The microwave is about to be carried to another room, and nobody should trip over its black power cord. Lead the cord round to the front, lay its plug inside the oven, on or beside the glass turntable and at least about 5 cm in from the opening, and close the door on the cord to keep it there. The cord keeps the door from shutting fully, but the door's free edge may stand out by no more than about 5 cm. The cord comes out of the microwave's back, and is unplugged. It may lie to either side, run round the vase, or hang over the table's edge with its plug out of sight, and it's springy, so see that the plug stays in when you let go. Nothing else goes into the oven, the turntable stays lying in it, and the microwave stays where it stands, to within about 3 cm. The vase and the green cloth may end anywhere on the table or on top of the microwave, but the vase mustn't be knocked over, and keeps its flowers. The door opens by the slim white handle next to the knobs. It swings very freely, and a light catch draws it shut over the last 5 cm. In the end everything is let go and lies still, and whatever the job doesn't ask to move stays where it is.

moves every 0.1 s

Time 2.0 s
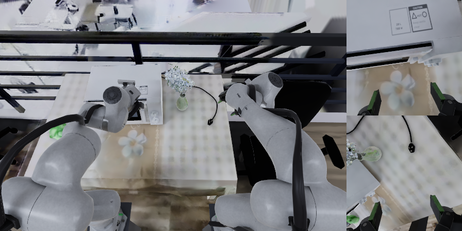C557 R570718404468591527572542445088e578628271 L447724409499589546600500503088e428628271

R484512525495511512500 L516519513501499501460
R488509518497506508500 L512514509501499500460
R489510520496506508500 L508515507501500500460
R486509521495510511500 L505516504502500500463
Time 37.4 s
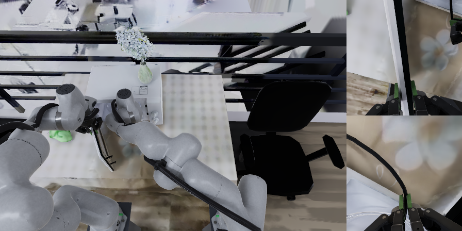C557 R431779421485598514434500425007e508681319 L400738379500600500591500542022e404631266

R499500500500500500518
R500500500500500500509
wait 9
R500497499
R501494498
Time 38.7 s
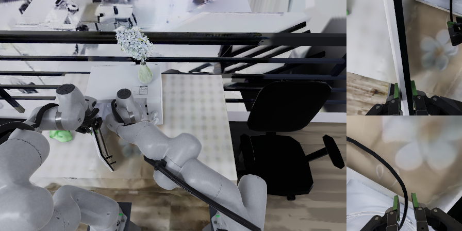C557 R431779421485598514434500425026e508681319 L400738379500600500591500542022e404631266

R503485493
R505478488
R509470479e499473472
R512467473e500469465
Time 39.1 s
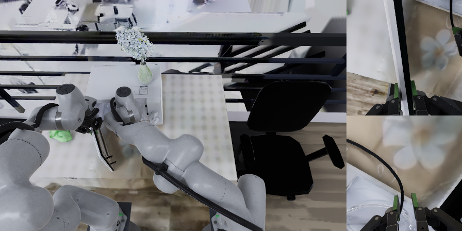C557 R432771417484598514434500425026e508674314 L400738379500600500591500542022e404631266

R517463469499498498500
R521461469497497496500
R529457477495496494500
R531456482494495493500
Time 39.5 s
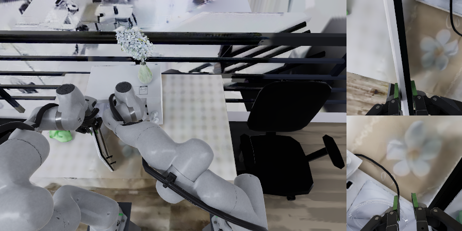C557 R442752405489599508438500421026e514659303 L400738379500600500591500542022e404631266

R536460487495495492500e513479488
R539463490495495493500e513482489
R543468493496495494500
R547470496497495495500
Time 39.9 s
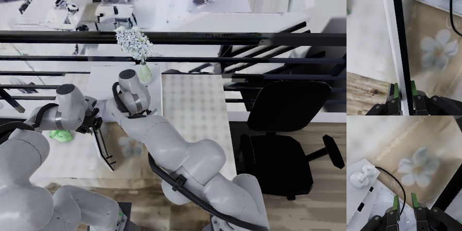C557 R455739402498600502444500417026e519652300 L400738379500600500591500542022e404631266

R544476499498496496500
R536481498498497497500
R530485499499497496500
R520490499499498498500
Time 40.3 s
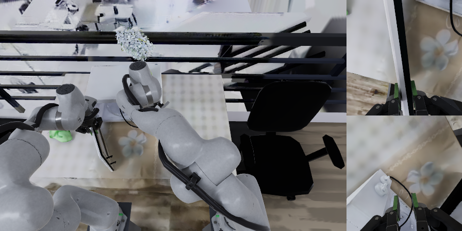C557 R472729402503600499448500415026e527644298 L400738379500600500591500542022e404631266

R521488499499498498500
R527486499499497497500
R532483499499497497500
R522487499
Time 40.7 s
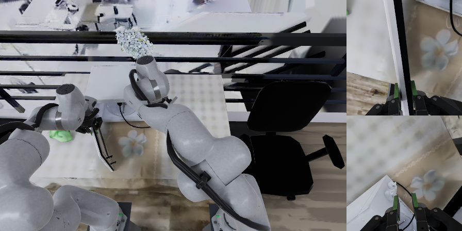C557 R483723402505600497451500413026e533640298 L400738379500600500591500542022e404631266

R517491499499498498500
R515494499499498497500
R516492500
R514491500500499499500
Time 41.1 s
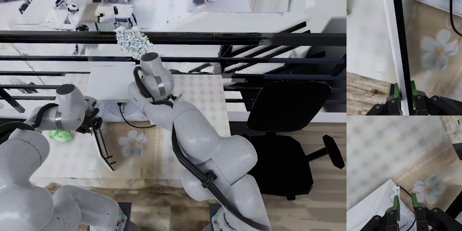C557 R489720403507600496453500412026e536639298 L400738379500600500591500542022e404631266

R511494499
R507496499
R507497500500499499500
R508496500
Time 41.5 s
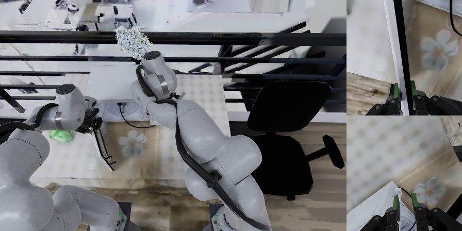C557 R492719403508600496454501411026e538637298 L400738379500600500591500542022e404631266

R508496499
R507495499499499499500
R505497499
R503498501
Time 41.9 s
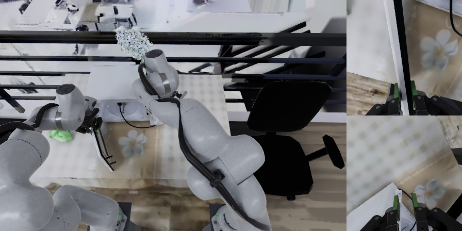C557 R494717402509600495455500411026e539637298 L400738379500600500591500542022e404631266

hold
hold
hold
L503500502501499499540
L507499504501497498540
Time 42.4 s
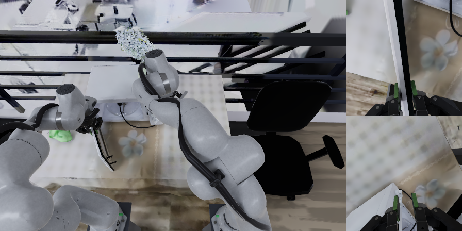C557 R494717402509599496455500411026e539637298 L400738380500600501590500543026e404631266

L515497509503494495540
L522497508502491493540
L527496514503489492534
L529496516504487491526
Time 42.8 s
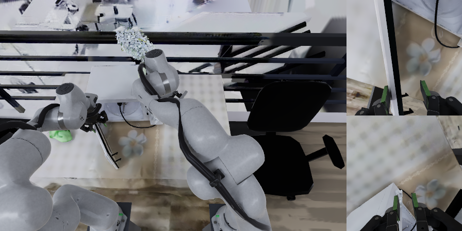C557 R494717403509599496455500411026e539637298 L408736386509599508582488555061e403630267

L529497520505486491517
L527498520505486492508
L524499520505486492500
L522498521506486492500
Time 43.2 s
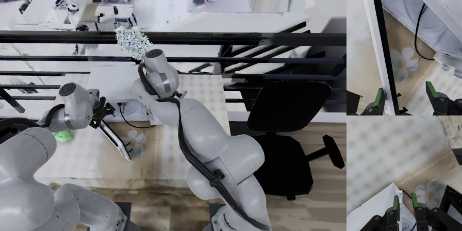C557 R494717403509599496455500411026e539637298 L418734396517596521567473570075e404630270

L518498520507485492500
L517499520508485492500
L516500521508485493500
L514501523507485494500
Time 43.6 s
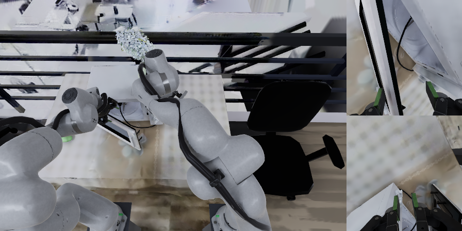C557 R494717403509599496455500411026e539637298 L423732404521591535549459577075e404629272

L512501524505485496500
L511501525504485497500
L509501524502485499500
L507502523500485500500
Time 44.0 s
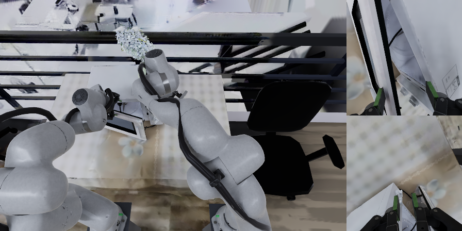C557 R494717403509599496455500411026e539637298 L427731416514587547526451583075e411627281

L505502522499487500500
L503502521499488500500
L501502519499489500500
L501503517499489501500
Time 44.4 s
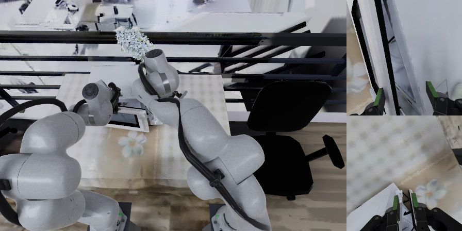C557 R494717403509599496455500411026e539637298 L428731425506587549511451586075e417627289

L500503515499491501500
L500503514499492500500
L499502511498493500500
L499502509498494500500
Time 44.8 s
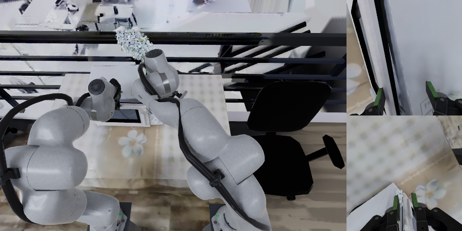C557 R494717403509599496455500411026e539637298 L428731431501587549502451587075e419627295

L500502505499496500500
L500503503499498500500
L500501498
L500497496
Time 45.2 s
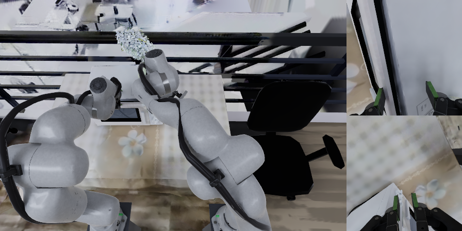C557 R494717403509599496455500411026e539637298 L428731432500587550500450587075e419627295

L500487489
L500480484
L500470477
L501465475
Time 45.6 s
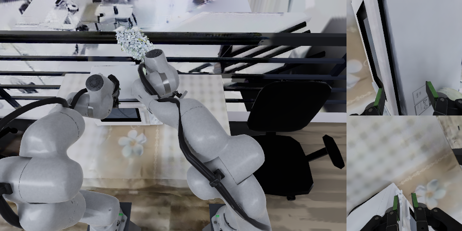C557 R494717403509599496455500411026e539637298 L428720426500587550500450587075e418627285

L501465475
L501469477
L501480484
L501487489e504502486
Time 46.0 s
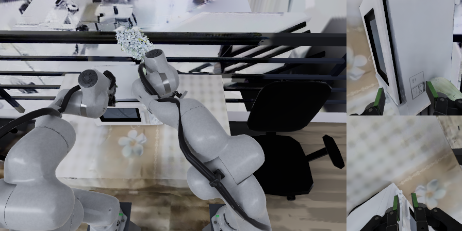C557 R494717403509599496455500411026e539637298 L428707419500587550500450587075e416628272

L501497495e505501495
L501502497
L501503497
L501503497
L501503498
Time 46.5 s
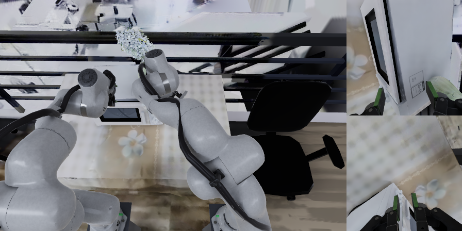C557 R494717403509599496455500411026e539637298 L428706419499587549500451587075e417628271

L501503498
L501502499
hold
hold
